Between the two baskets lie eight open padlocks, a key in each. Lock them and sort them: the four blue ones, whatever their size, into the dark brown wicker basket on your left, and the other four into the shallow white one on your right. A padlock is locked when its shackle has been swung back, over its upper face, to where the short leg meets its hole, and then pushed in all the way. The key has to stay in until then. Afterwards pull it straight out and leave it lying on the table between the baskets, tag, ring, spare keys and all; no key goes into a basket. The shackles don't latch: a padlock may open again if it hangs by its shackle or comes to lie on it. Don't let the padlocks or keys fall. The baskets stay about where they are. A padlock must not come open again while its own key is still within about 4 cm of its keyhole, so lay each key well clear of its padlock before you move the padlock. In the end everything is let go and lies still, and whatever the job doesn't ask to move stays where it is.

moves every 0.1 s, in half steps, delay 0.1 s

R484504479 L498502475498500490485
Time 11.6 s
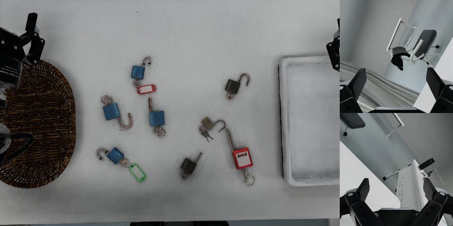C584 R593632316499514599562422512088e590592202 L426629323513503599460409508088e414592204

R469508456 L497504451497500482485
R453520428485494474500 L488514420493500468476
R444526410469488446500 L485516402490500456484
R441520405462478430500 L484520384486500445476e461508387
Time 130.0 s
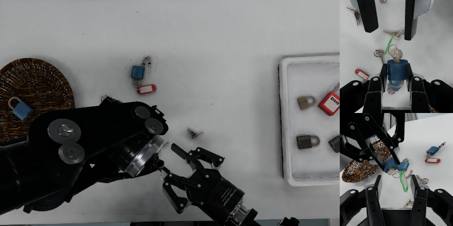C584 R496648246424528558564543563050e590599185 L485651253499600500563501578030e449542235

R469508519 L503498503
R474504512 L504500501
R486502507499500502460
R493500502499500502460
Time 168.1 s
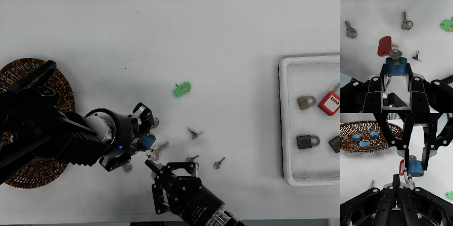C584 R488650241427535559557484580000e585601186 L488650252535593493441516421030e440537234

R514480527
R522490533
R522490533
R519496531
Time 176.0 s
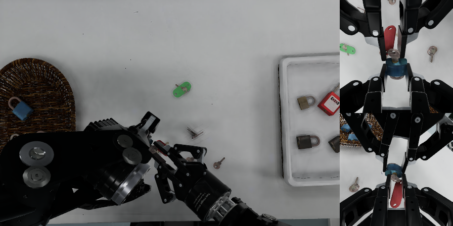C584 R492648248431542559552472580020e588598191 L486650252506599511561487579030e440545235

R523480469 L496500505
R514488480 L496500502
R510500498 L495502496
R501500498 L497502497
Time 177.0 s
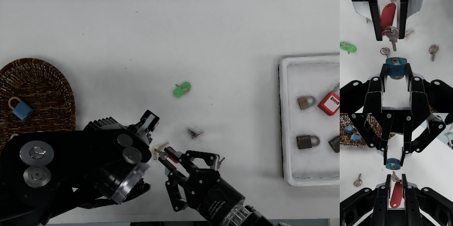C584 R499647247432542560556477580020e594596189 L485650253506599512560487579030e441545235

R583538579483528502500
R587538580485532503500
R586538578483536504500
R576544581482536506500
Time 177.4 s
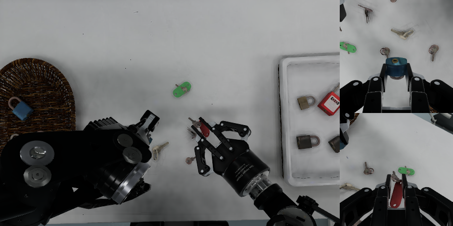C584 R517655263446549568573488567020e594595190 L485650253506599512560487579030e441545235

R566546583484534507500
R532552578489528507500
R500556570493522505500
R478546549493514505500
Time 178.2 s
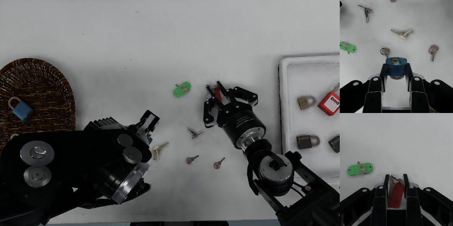C584 R526673286464556574590499544029e576601199 L485650253506599512560487579030e441545235

hold
hold
hold
hold
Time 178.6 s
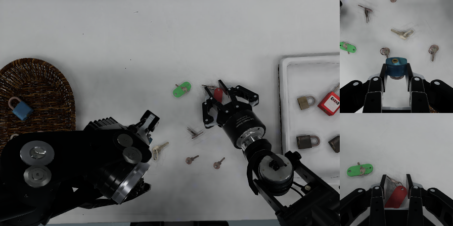C584 R526673286464556575590499544035e576601199 L485650253506599512560487579030e441545235

hold
hold
hold
hold
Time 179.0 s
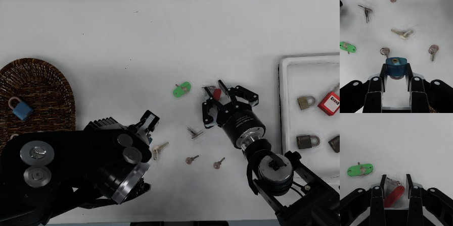C584 R526673286464556574590500544035e576601199 L485650253506599512560487579030e441545235

hold
hold
hold
hold
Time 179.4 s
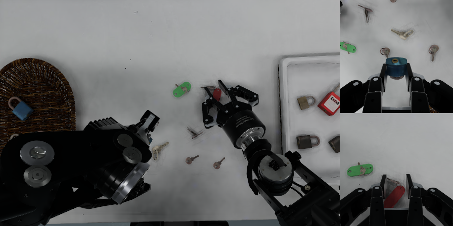C584 R526673286464556575590500544035e576601199 L485650253506599512560487579030e441545235

hold
hold
hold
hold
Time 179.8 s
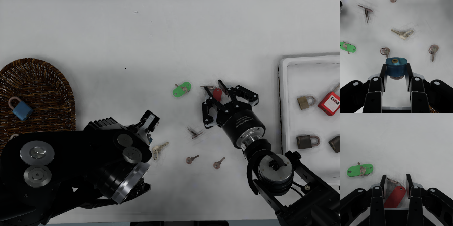C584 R526673286464556575590500544035e576600198 L485650253506599512560487579030e440544235

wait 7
R502482494 L471498507500500503490
R505462488 L443498515502502504490
R515444481 L411496530505500509490
R520436475 L396494536505500512490e470464489
R524428465 L386494538504500514490e475462490
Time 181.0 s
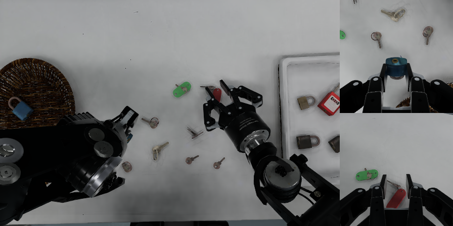C584 R526663283463556575590500544035e584599196 L472651256501599513562489578030e435542234

R527424458 L388490542506502515490
R526436462 L385490543507500516490
R522450467 L385492540506500518490
R514476480 L385500540504500517490
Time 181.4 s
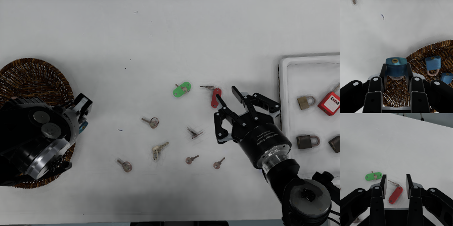C584 R529650277463555575590500544035e594595190 L451650262491598515564494576030e430537232

R508496494 L386508538504500517490
R505504497 L410540527504500514490e503528505
R504504498 L438566519504500511490e517552514
R504502498 L472576508499502507490
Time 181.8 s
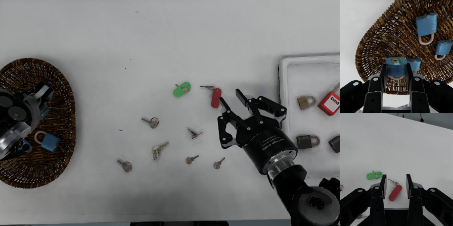C584 R531646275463555575590500544035e597594189 L429653270480596519565499576030e427538231

R503502497 L490574502
L497560500
L498548499
L500526500502502501514
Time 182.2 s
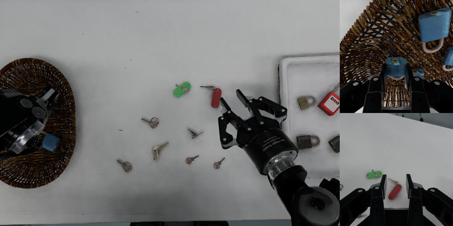C584 R531647275463556575590500544035e597594188 L424667271477595519565501576030e430551233

L503508500502502501514
L502500501500500500511
hold
hold
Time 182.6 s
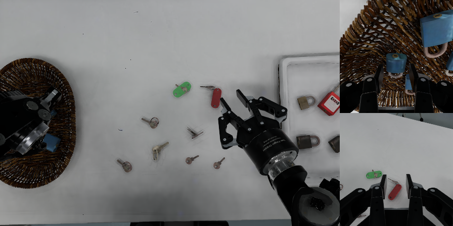C584 R531647275464556575590500544035e597594188 L424670272476595519566501575042e431554233

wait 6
L501480498
L504462498
L502438504
L500424503
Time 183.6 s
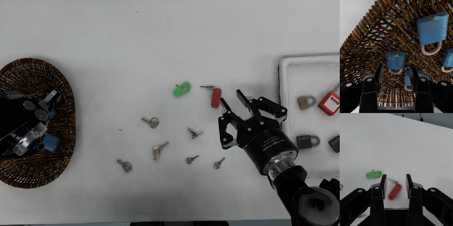C584 R531647275464556575590500544035e597594188 L425666270477596518566502575042e430549233

L501412506
L499406504
L499418504
L499432504
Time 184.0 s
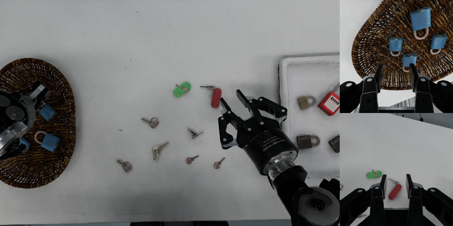C584 R531647275464556575590500544035e597594188 L426651270477596518566502575042e428537231

L497462503e509464492
L496486505e514482499
L499496504
hold
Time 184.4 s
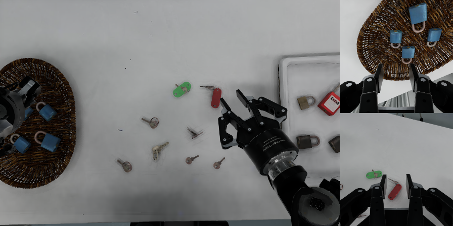C584 R531647275464556575590500544035e597594188 L426643270477595519565501576042e428529229

hold
hold
hold
hold
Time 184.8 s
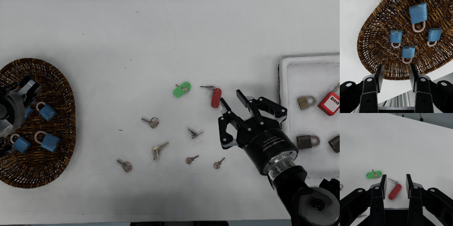C584 R531647275464556575590500544035e597594188 L426643270476595519566501576042e428529229

hold
hold
hold
hold
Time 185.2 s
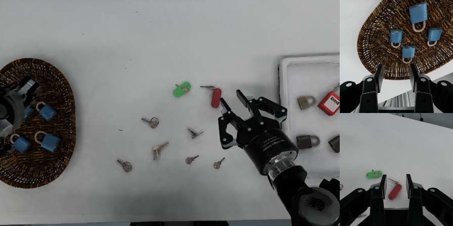C584 R531647275464556575590500544035e597594188 L426643270476595519566501576042e428529229

hold
hold
hold
hold
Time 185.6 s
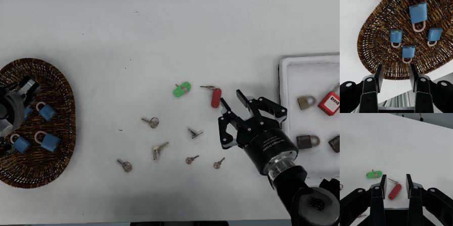C584 R531647275464556575590500544035e597594188 L426643270476595519566501576042e428529229

done
